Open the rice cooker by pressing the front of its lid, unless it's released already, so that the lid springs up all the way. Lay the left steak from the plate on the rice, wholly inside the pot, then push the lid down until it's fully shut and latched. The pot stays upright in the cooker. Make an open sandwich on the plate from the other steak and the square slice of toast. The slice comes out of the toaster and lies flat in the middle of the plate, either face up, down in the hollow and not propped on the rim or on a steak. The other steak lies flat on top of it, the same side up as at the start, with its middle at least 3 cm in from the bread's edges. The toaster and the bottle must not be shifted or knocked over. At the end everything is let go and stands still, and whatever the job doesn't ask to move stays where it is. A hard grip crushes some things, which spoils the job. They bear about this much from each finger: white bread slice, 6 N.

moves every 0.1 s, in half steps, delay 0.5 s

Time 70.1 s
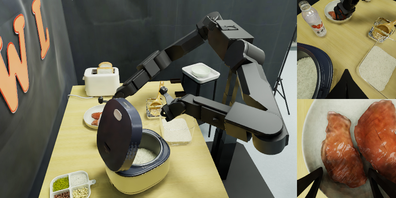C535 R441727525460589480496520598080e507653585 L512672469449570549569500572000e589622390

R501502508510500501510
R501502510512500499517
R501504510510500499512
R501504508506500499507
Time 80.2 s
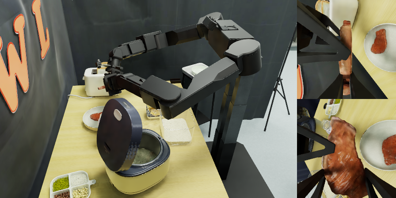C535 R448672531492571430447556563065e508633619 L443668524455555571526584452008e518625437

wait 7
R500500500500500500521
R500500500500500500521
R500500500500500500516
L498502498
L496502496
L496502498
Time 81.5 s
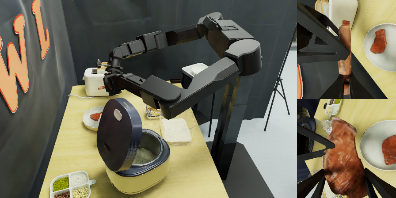C535 R448672531492571430447556563067e508633619 L443668523455555570526583452007e518625437

L496502498
hold
hold
R499492508
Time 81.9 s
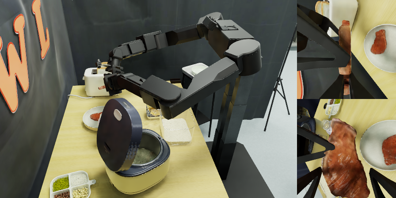C535 R449672531492571430447556563084e508633620 L443668524455555571526583451007e518625437

R500482516
R498460538
R494438560502504502500
R479438588514514505494 L507492493
R474452600521518508494 L512484483
R468480615533526509486 L531472455502494498500
R465500627544534507490 L542456426505484494500
R464508631546536505485 L555452397507466489500
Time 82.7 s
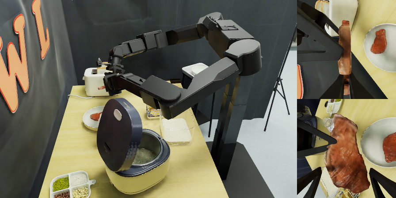C535 R450669534494571430448557563084e509631622 L443668524455555571526583452007e518625437

R463502627546534507491 L567458396510454481500
R463504627544532507485 L582466406512452479500
R463508629542532504490 L584476406510448477500
R465518625532528503487 L579478400510446477500
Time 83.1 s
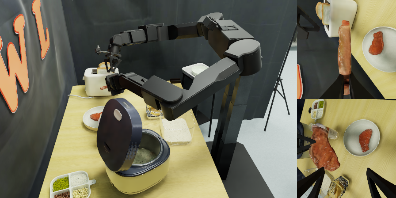C535 R443662555481582446458543580071e512623631 L447666520455556570530583453007e521625433

R467526621522522502493 L571478393510446479500
R473532608512514501491 L566492384510446477500
R478534596506508501495 L565502380510448477500
R487528571502506498495 L559514373508446477500
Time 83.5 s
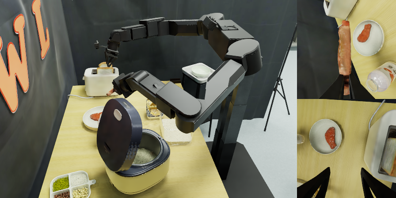C535 R436664579469593480477513596051e514615634 L458659499441560554557578475007e535626416

R494524556502506496500 L556522367507446475500
R499518530 L550534364509448475500
R502512518 L545540358508446477500
R503510512 L542544362507448475500
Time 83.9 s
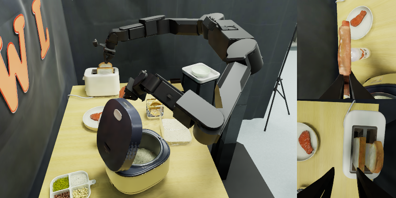C535 R430668597465594494487501599037e515613636 L471657478435568534574566509007e551628404

R503510510 L538540367504452476500
R503510510 L524526402504466484500
R505510511 L519518432501478490500
R503508510 L509506467501488494500
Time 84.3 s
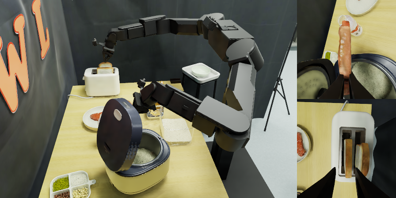C535 R428670604465594496488500599034e516613637 L480662454439577516575551542007e568624395

R503504508 L508502483
R501500506 L505498490
L503498490
L503498492
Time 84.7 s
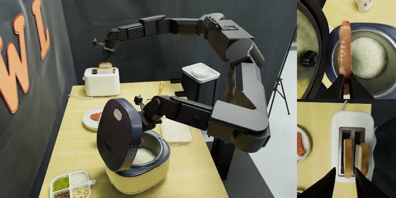C535 R428670604465594496488500599034e516613637 L486669433447585504567539564007e578621392

L503498492
L505498492
L505498492
L502500496
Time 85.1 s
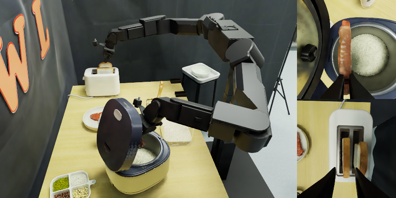C535 R428671605466594496489500599034e516614637 L486669431449586502565537566007e579620392

hold
hold
hold
hold
R498510498 L500514500498500498500
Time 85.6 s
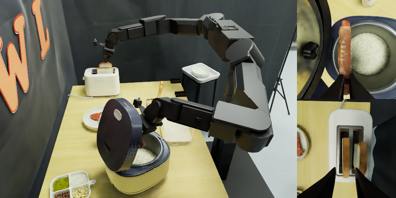C535 R428671606466594496489500599034e516614637 L486669430449586502565537567007e579620392

R498520498 L498526498496498496500
R498538496 L494560495493496489500
R499550494500498500500 L490586495490494485500
R499550494 L492604503490494481500
R499542488 L492604501490494481500
R496534481 L492582497493494485500
R496534479 L494566499495496491500
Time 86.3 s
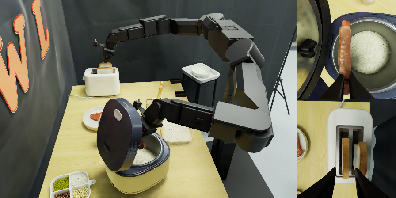C535 R428673606465594496489500599034e516615637 L487671428450587499564538567007e579621392

R498534482 L496550500
R498534484 L498546504
R496524483 L497538508
R496518483 L499532510
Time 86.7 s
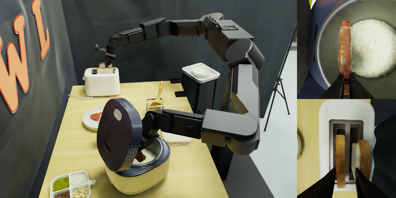C535 R429681608465594497490499599034e516618637 L485689427461592491565535568007e572628395

R496510483 L503520514502502496517
R498506484 L506514517507502493517
R498504482 L508506523515502488524
R498504482 L509504525518502482514
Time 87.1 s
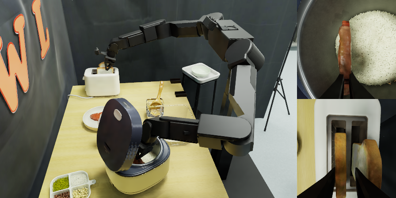C535 R429687608465594497490500599034e516620636 L485698426463592488565534568007e570631396

R498504482 L504502519516500486515
R496502481 L496496518513500491509
R498502484 L495494512507500495505
R497500490 L487494507
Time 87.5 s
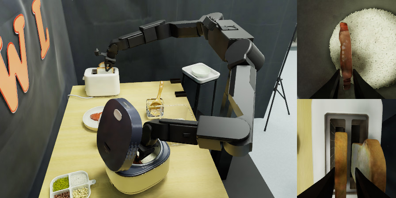C535 R428688608465594497490499599034e515621635 L487701427467594492566529569025e569633397

R500500500 L485494509
L487494511
L489494511
L489494511
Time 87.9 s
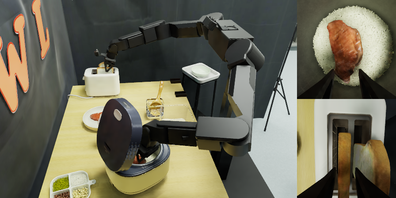C535 R428688606465594496489500599034e515621635 L491703430479598502569514571042e569633397

L491496509
L496498504
hold
hold
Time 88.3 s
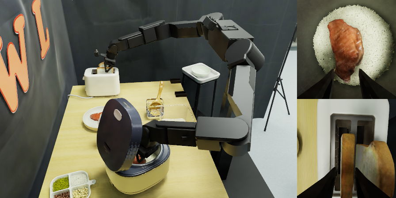C535 R428688605465594496488500599034e515622634 L491703430479598502569513572042e568633397

hold
R500500500500500500495 L500488500
R500500500500500500495 L500478500
R500500500500500500495 L500448500
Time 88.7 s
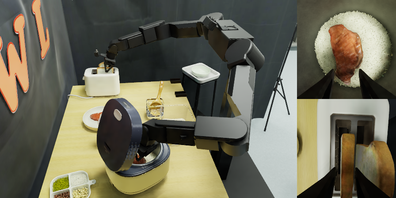C535 R428688605465594496488500599034e515622634 L489702431478598502569514571042e567633398

R500500500500500500495 L500424500
R500500500500500500495 L500408498503502508500
R500500500500500500495 L504410496505502513500
R500500500500500500495 L514426503510502517495
R500500500500500500495 L514436518518504522495
R500500500500500500495 L520450518518506522495
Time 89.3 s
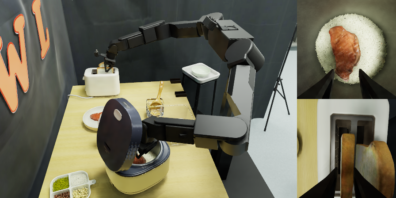C535 R428688605465594496488500599027e515622634 L489697432480598503569512571042e567631397

R500500500500500500495 L524466517516504518495
R500500500500500500495 L525484511511502511495
L519490506507502507495
L514496499
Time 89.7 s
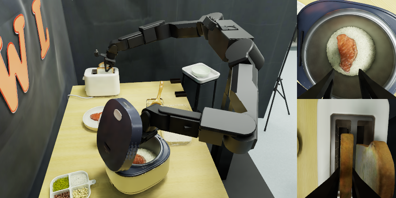C535 R428688605465594496488500599019e515622634 L488681434470595511569513571039e572626394

L513500495
L511502493
L511504493
L511504493
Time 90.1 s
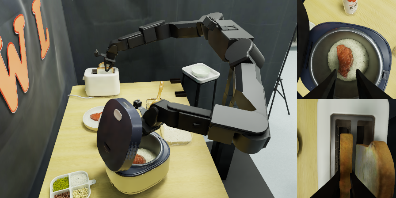C535 R428688605465594496488500599012e515622634 L490674438459588522569514571032e578622392

L511504493
L509502495
L504500498
hold
hold
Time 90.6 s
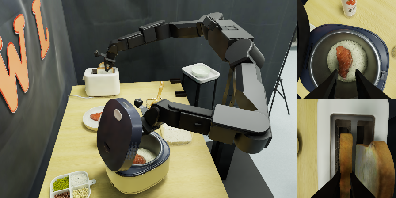C535 R428688605465594496488500599012e515622634 L490673439458588524569513571030e579622392

hold
L508482499506502503495
L514462499514504503495
L525418489525504509495
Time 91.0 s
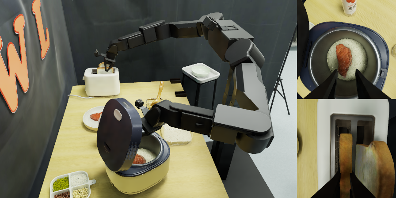C535 R428688605465594496488500599012e515622634 L491673438459588523569513571030e581621391

L530384485535506512495
L513360469530502519495
L493356467526500523495
L471348467526498525495
L464350462521494526495
L439384447516494522495
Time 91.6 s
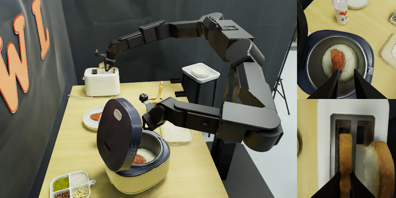C535 R428688605465594496488500599012e515622634 L496663440458581540572503569024e586616390

L424416442512496515495
L386458432511496509495
L373488427508498505495
L377506425508492501495
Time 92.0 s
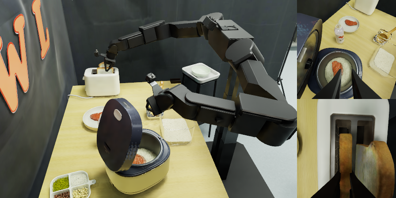C535 R428688605465594496488500599012e515622634 L497635436450565557574498567016e592609389

L393520427506490499495
L452544459502494498500
L495560489504494498500
L544572525497500494500
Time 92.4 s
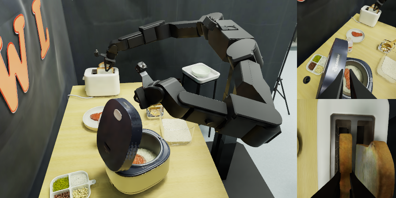C535 R428688605465594496488500599012e515622634 L483620425445557561575502566008e582613391

L565566537491500491500
R500494500 L578546558486504495500
R500488500 L583550571487506493500
R498474500 L583560577487508491500
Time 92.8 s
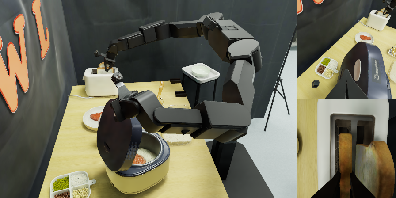C535 R428688605465594496488500599012e515622634 L468625416442554561573500569000e567617395

R496462502 L576566578487508489500
R498428504 L569576573487506489500
R493392505 L565584567487506491500
R489368509499500508500 L560596561487508489500
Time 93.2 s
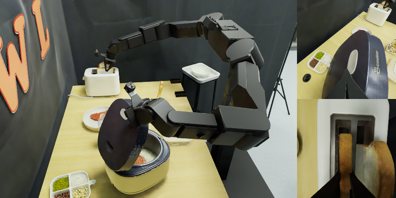C535 R428688605465594496488500599012e515621634 L479636422442558558570499571000e580619391

R493372509499500506500 L555604556489508487500
R503394470499498506500 L541602549491504487500
R507408436499498508500 L534600540489504487500
R515436411498478518500 L523586533493504489500
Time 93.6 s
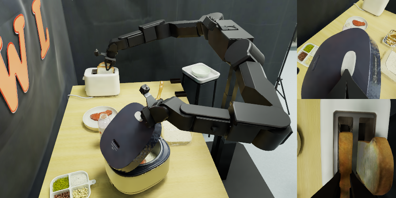C535 R430684605469595496488500599012e515619635 L492648433446565553570500571000e591615389

R512452407499464530500 L513576531499504492500
R519470413500456536500 L506562523
R519476430500454540500 L503554514
R526494446500452540500 L501550508
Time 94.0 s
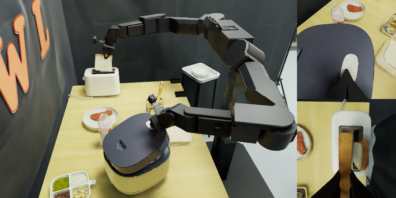C535 R430664603468595497490500600012e516611637 L501666441451573548571502570000e593615389

R525498448502450542500 L499550506
R526494444502450542500 L500532504
R524494444502450542500 L502524504501498494500
R524498446502450542500 L502480504501498494500
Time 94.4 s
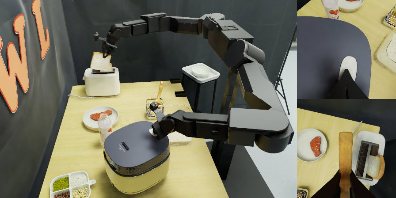C535 R430655584449585486467495594012e516610638 L503677445454576547572501569000e591619390

R523504452502452540500 L502436504499498494500
R523504452502454540500 L491400509
R519502452502454540500 L479380510497502508500
R517504450502452540500 L459394530499502508500
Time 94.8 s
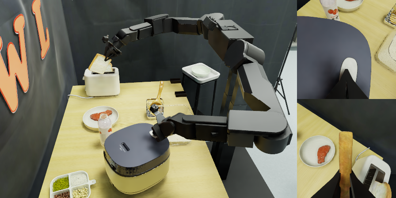C535 R434653571433565464439479576012e521613642 L503680445453575548573502568000e591620390

R511504451502454540500 L443410548
R512506441502454538500 L424418579503506508500
R515506437502452540500 L420428594505510511500
R510504445500458534500 L424442591500514516506
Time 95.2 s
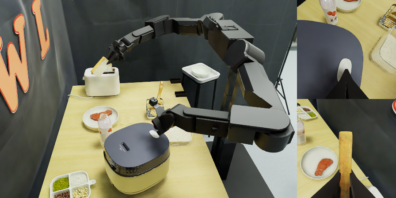C535 R438652558434543439425456550011e521616643 L504669446458577547572497569000e591618390

R503502456501466528500 L429458583494516521506
R499498472502478522500 L433474582491520525509
R496498483501488514500 L439480586491526529508
R497496494501494508500 L441488584489530533509
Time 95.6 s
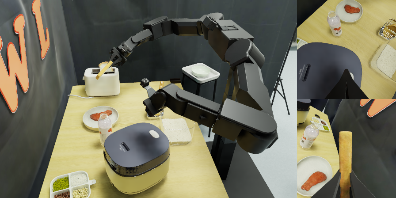C535 R443651546450524417431432522011e518617639 L493652454456578545572501569000e581622392

R494496497 L443492585486530535506
R496492498 L445496585486530535509
R496492498 L447496589486534535507
R498492498 L447498587486532537509
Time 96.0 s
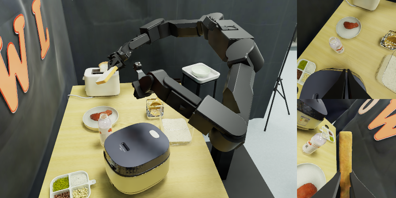C535 R445653538466517407440420507011e514619634 L481645470450572548579516559004e563629398

R498492498 L445496587486532537506
R498490498 L451498589486532535509
R498492498 L447494589486532535507
R500496498 L453494584487530533509
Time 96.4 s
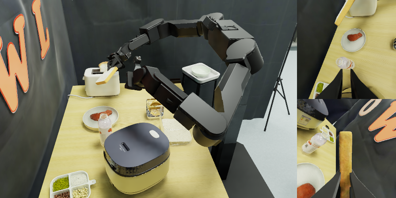C535 R445654538467517407441419506011e513619633 L472644485443564552582543537014e550633406

L454496578487526531506
L468496557490520521505
L478498542493514513500
L484494520495506508500
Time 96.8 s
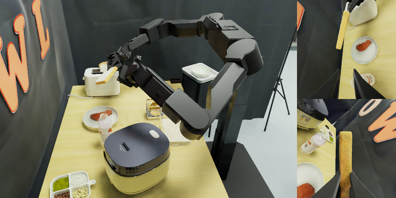C535 R445653537467516407442419506011e513619633 L462644501440553560573567513025e539636415

L491496511
L495494512
L497494512
L497494514
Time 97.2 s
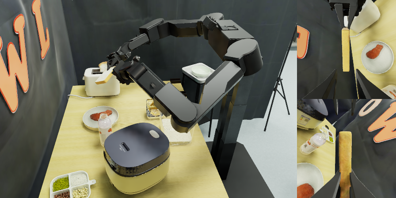C535 R445653537467516407442419506011e513618633 L455644513442547566560580496032e531635423

L497492514
L497494512
L498496504
hold
hold
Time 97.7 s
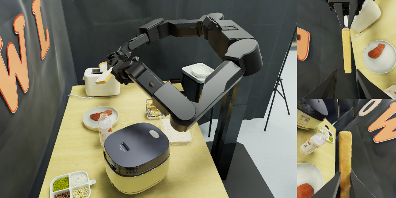C535 R445653537467516407442419506011e513618633 L454645514441547566558581494032e530634424

hold
hold
L493504507
L489510513
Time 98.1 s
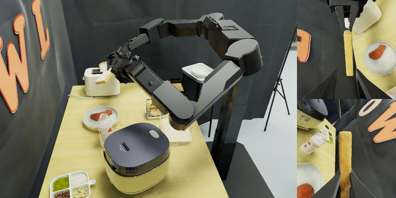C535 R445653537467516407442419506011e513618633 L454644515442546567558581494032e529634425

L479522528
L474530540
L472536541
L474534538
L480528522
L487520513
L494512503500498500495
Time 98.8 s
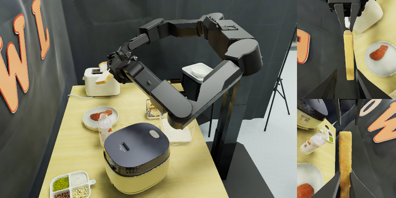C535 R445653537467516407442419506011e513618633 L451646518441546566557582494032e527634428

L498506502500498500495
L502506500500500500495
L502504502500500500495
L502506502500500500495
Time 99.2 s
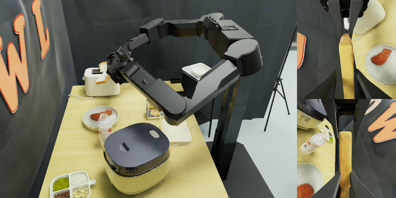C535 R445653537467516407442419506011e513618633 L447651525442546567558581494032e523635434

L502504502500500500495
L502502502500500500495
L502502502500502500495
L502502502500502500495
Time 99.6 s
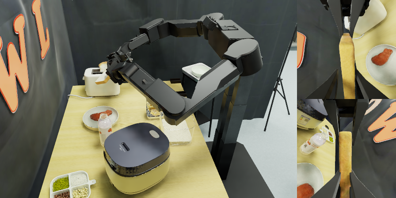C535 R445653537467516407442419506011e513618633 L446651525441546567558581495026e523635435

L500502500500500500495
L502502500500500500495
L502502500500500500495
hold
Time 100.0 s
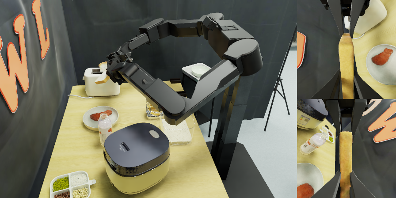C535 R445653537467516407442419506011e513618633 L446651525441546566557582494019e523635435

hold
hold
hold
hold
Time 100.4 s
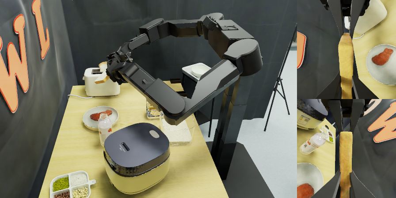C535 R445653537467516407442419506011e513618633 L446651525441546566557582494012e523635435

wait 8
R500500500500500500523
R500500500500500500523
R498500500500500500514
hold
hold
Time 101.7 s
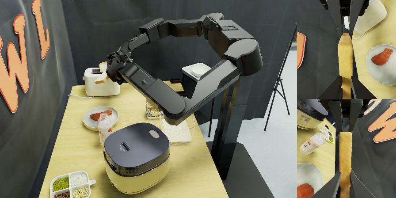C535 R445653537467516407442419506011e513618633 L446652525441546566557582494010e523636435

hold
hold
hold
R503498510
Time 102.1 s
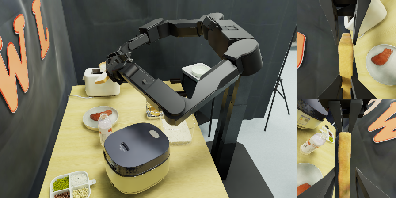C535 R445653537467516407442419506033e513618633 L446652525441546566558582494010e523636435

R508496521
R514494544500504496500
R517494570501508494500
R510510563500522480506 L501496492
R502528542501534468506 L502492484
R501542512502538460509 L502482464
R498554502499544452506 L502478440
R494558501499546452509 L500470422
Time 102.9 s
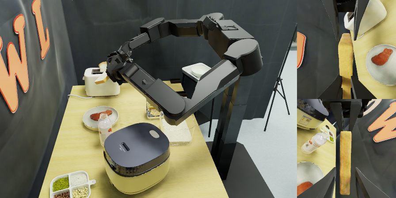C535 R446653542467517407441419506033e515618635 L446652525441546566557582494010e523636435

R492556495501546454506 L500458424
R494554483499544452509 L501454434
R495554475497544451507 L502460440
R492556483499546454510 L501470456
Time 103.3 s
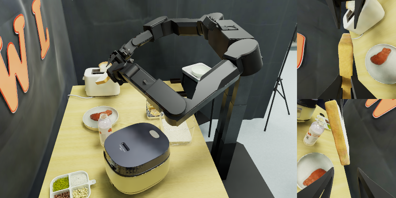C535 R443658550448529420428435524041e519618640 L447652522442547567558581493010e524635433

R490558485499544452506 L499476468
R488560483499542454509 L499480486
R479560490500544458506 L499484492
R483566486500540460509 L499484494
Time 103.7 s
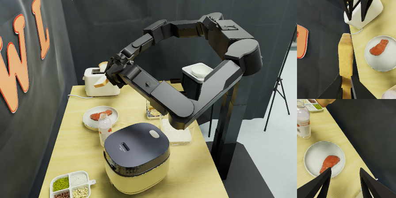C535 R439670553436552444424462552051e517623637 L448647509442547566558581493010e529631424

R484570484500538464507 L499486494
R484576480499532470511 L499486494
R484580476498526476508 L499486494
R487588472500516484511 L497488494
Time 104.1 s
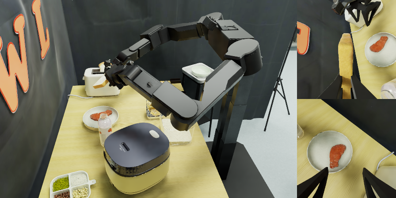C535 R436681551441573465436485575062e511628627 L448646505441547566558581493010e531629421

R489592467501510490508 L498494496
R493590467501506492510
R497584468501502494506
R500564482500502496506
